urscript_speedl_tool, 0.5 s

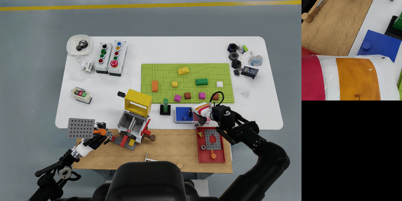R 194 1148 402, -53 78 -35, -40 13 91, 49, tips -72 104 182, -80 180 201, -69 120 145, -87 120 134, -108 124 127. L -208 910 275, 42 -91 -2, 56 24 80, 23, tips -1 142 170, 5 190 183, 17 144 132, 32 153 122, 53 161 116. Camera 1207, -1 91 41, 100 2 0

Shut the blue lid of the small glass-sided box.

speedl(in_tool([0.000, 0.000, 0.000, 0.00, 0.00, 0.00]), a=5) # right
rq_move(105) # right
set_thumb([0.000, 0.000, 0.000]) # right
set_index([0.000, 0.000, 0.000]) # right
set_middle([0.000, 0.000, 0.000]) # right
set_ring([0.000, 0.000, 0.000]) # right
set_little([0.000, 0.000, 0.000]) # right
speedl(in_tool([0.002, -0.001, 0.016, 0.05, -0.14, -0.02]), a=5) # left
rq_move(236) # left
set_thumb([0.000, 0.000, 0.000]) # left
set_index([0.000, 0.000, 0.000]) # left
set_middle([0.000, 0.000, 0.000]) # left
set_ring([0.000, 0.000, 0.000]) # left
set_little([0.000, 0.000, 0.000]) # left
